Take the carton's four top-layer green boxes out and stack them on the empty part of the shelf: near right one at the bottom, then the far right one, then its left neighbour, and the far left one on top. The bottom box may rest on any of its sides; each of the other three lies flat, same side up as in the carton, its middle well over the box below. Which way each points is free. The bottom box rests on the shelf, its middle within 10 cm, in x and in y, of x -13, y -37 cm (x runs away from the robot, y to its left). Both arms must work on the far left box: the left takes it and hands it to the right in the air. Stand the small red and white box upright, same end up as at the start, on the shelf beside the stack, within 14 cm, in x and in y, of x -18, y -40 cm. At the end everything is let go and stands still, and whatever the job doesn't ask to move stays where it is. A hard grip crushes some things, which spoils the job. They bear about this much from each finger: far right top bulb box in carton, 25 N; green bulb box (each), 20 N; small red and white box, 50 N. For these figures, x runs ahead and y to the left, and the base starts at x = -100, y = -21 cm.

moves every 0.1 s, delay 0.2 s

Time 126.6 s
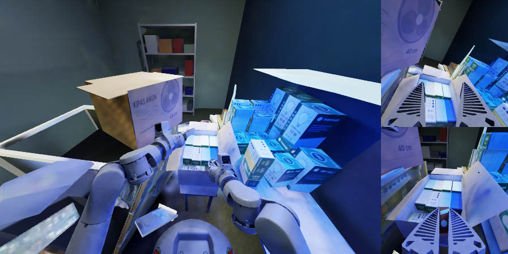C535 R532635347494557582600500508020e562601203 L495598373539533586588460475095e424604236 E500536

R521501468
R513502477
R517503482
R528501483e522476475
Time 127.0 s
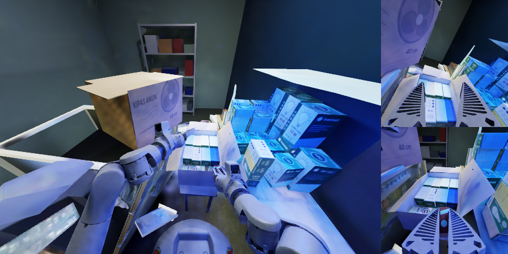C535 R537636337494557582600500508020e570594191 L495598373539533586588460475095e424604236 E500536

R529503478
R517503483
R518504488498500500500
R529503492
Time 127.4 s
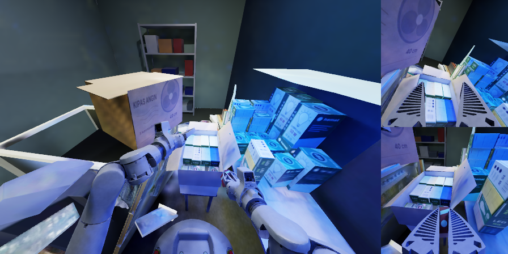C535 R548636330494556582600499507020e577585182 L495598373539533586588460475095e424604236 E500536

R533503491499502500500
R520504492
R521505494
R531504496499501500500
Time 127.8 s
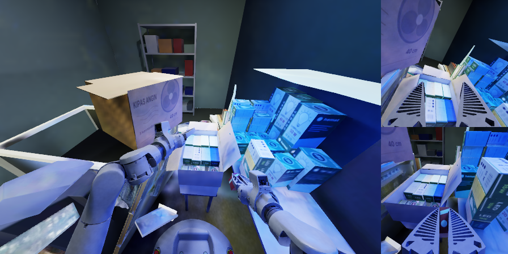C535 R559637327495558582600499506020e580578177 L495598373539533586588460475095e424604236 E500536

R535505493
R523504495
R523505495498501500500
R531504496498502500500
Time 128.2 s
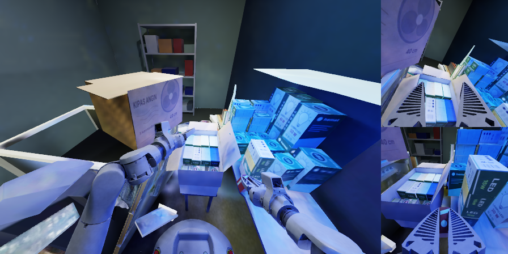C535 R570638325496558581600499505020e581575174 L495598373539533586588460475095e424604236 E500536

R535506494
R523505495e506492497
R523507496498502501500
R530510497497503500500
